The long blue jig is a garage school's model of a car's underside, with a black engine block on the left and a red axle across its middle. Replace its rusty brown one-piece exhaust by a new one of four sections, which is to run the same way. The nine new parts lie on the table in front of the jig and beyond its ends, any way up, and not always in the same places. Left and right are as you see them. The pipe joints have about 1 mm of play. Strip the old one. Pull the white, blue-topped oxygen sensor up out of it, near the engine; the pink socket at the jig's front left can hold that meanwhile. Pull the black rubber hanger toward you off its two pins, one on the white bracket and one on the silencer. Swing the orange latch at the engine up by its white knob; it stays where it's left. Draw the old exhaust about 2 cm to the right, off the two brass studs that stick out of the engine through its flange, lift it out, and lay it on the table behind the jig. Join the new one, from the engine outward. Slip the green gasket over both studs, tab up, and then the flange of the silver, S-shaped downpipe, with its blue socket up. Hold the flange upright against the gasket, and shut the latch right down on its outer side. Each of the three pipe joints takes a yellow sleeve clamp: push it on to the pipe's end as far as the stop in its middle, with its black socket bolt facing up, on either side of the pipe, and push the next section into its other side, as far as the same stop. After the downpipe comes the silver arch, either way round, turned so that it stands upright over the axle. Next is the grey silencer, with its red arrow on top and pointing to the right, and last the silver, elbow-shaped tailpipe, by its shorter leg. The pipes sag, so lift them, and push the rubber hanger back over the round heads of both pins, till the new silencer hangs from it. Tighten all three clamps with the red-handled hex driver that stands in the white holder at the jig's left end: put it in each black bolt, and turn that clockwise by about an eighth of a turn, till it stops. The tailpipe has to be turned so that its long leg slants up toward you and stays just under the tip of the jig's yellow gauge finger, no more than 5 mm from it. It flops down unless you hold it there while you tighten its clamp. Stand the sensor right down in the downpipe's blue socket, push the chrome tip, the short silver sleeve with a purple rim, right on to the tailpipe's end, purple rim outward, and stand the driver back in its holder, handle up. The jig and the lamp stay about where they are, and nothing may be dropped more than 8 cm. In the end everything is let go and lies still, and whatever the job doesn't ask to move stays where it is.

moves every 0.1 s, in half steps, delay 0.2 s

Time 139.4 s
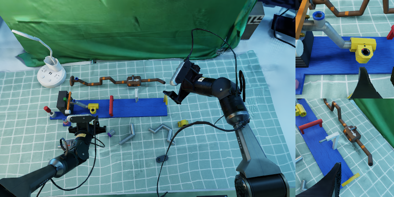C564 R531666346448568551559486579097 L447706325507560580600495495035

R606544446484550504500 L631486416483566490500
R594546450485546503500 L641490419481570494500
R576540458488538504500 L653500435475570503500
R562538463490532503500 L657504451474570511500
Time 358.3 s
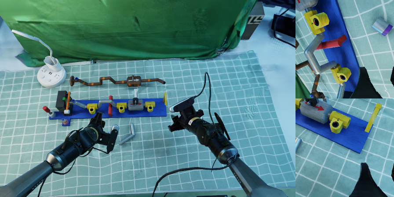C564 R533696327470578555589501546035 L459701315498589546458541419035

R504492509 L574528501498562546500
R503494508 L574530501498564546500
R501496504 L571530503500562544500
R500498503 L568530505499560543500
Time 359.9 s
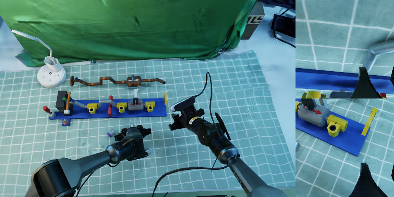C564 R533695328471577557589500545035 L489717316490587548402500479035

L498496501
hold
hold
hold
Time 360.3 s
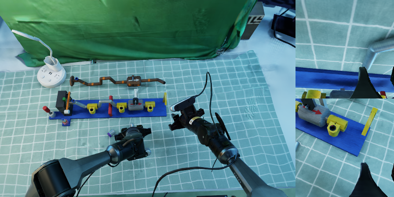C564 R533695328471577557589500545035 L488716316489587548402499479035

hold
L501506504
L500512507
L499524516502502499500
L501532522502504496500
L499534523502504496500
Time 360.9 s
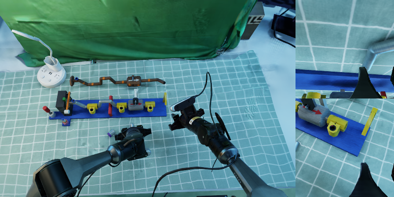C564 R533695328471577557589500545035 L488718316488587549402497480035

L498534518
L498526514
L497518510
L496512505499498496488
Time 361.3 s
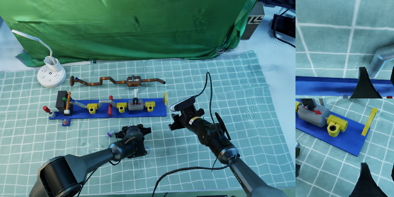C564 R533695328471577557589500545035 L488722320490586550401498483035

L498508504499498496488
L497506502499498496494
L498506501
L496506501
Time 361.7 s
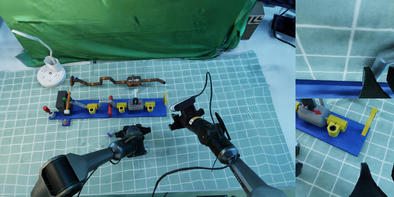C564 R533695328471577557589500545035 L488723320490586550401498483025

L496506501
L496504501
L498500501
hold
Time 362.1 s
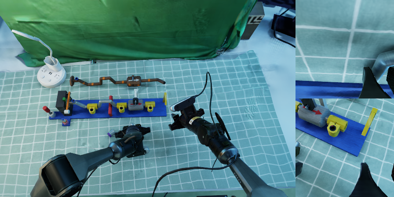C564 R533695328471577557589500545035 L488724320490586549402499482025

hold
hold
L500498500500500500482
L501498502500500500482
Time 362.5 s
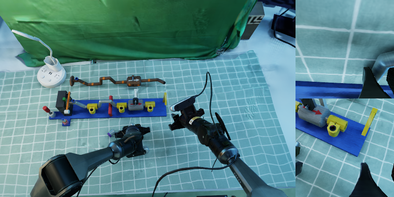C564 R533695328471577557589500545035 L488724320491586549402499482020

L500498500500500500492
L501498502500500500493
L501498502500500500493
L503482500
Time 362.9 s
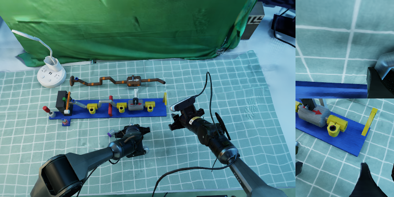C564 R533695328471577557589500545035 L488724320491586549402499482014

L502466499
L502454499
L502448499
L500462497
L500478497
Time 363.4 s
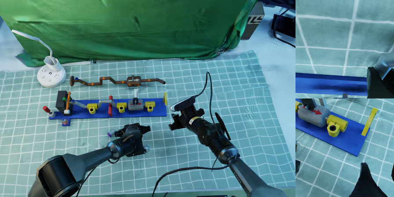C564 R533695328471577557589500545035 L488719321491586550402500482014

L499488496
L502492496
L502492496
L502492496
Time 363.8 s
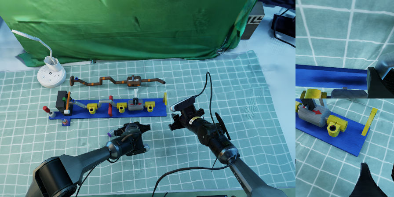C564 R533695328471577557589500545035 L488717321491586549402500482014

L503494498
L503496498
hold
hold
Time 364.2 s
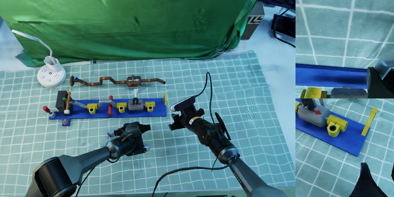C564 R533695328471577557589500545035 L488716320491586549402500482014

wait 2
R493496487497496502500 L494498495498494497490
R489494474494492502500 L489498488494486495490
R479488446488482504500 L478500476488470487490
R470482423482474506500 L469502468482458481490
R462482406479468508500 L466502463475446476490
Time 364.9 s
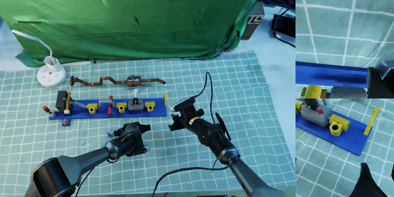C564 R532694326468577555588502548035 L488715319491588547403502478014

R458482400477466509500 L466502460471440474490
R461484408479468508500 L472502461471436474490
R465486414480472507500 L479502464473436473490
R471490429484476504500 L488500467472436471490
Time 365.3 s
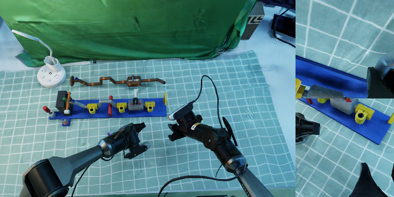C564 R527690312457580541579512560035 L484714313492594532415510449014

R476490443486480505500 L492498469472436471490
R482492458491486504500 L499498471472436471490
R488492469494490502500 L504496475472436471490
R490494480496494501500 L513496481472434471490
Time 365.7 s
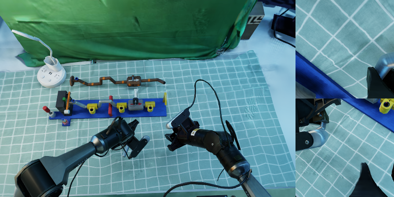C564 R524689304451582531572518566035 L482713308499599516439512422014

R493496483496494501500 L517494483472434471490
R495498486 L525492487472434471490
R496500488 L532492489472434471490
R496500488 L538492495472434471490
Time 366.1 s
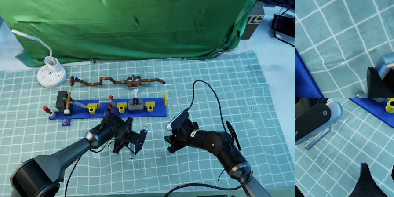C564 R523688303450582529571519568035 L485712305511599503471506404014

R496500488 L543494498472434471490
R496500491 L548494502472434471490
R498498494 L556496506473434470490
R498498497 L563498512473434470490
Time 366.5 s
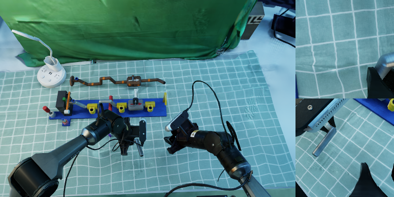C564 R523688302450582527570520568035 L491710303527596494505492400014

L567500514472434471490
L563502516474438474490
L562502517476442478490
L553504519482454481490
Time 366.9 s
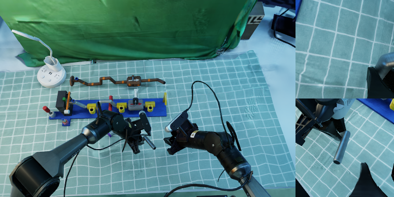C564 R523688301450582527570520569035 L500708304544590493535475410014

L546504516485464486490
L532506514490476490490
L521506512494484495490
L513508511496488498490
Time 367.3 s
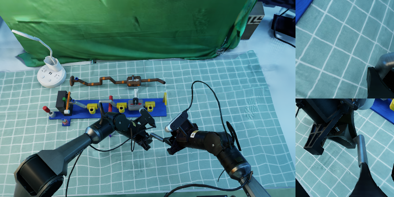C564 R523688301450582527570520569035 L507708305552585495549465420014

L508508511497492500490
L506510508499494498490
L504510509
L503510508
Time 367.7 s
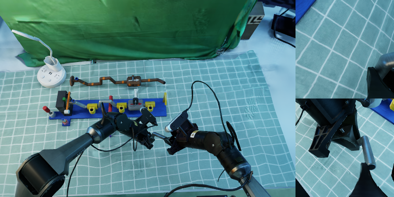C564 R523688301450582527570520569035 L508708305553584495551463422014

L503512508
L502510506
L500508503
L498504501
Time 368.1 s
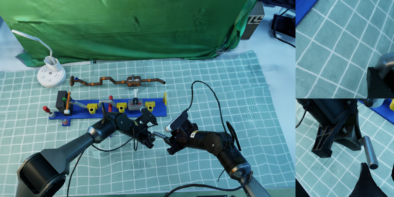C564 R523688301450582527570520569035 L509709306554584496552463423014

hold
hold
hold
hold
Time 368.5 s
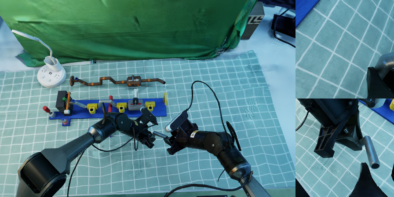C564 R522688301450582527570520569035 L509709306554584496553463423014

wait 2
R497508502
R494514505500502500500
R489522508
R488530511500506500500
R489536508497506500500
R492532506497506500500
R495530506
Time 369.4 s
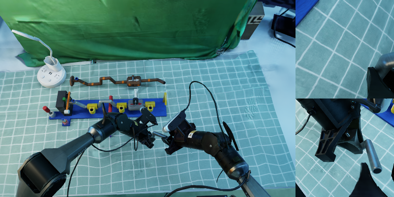C564 R520690302449581529570519569035 L509709306554584496553463424014

R495530506
R495532506
R495528503
R498524504
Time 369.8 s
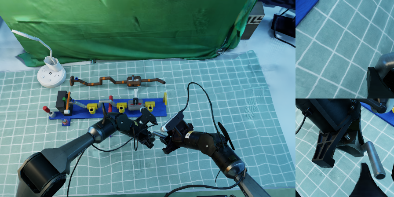C564 R519692303449581529571519568035 L509709306554584496553463424014

R498524504
R500522503496502498488
R501520502496502498488
R503518500496502498494
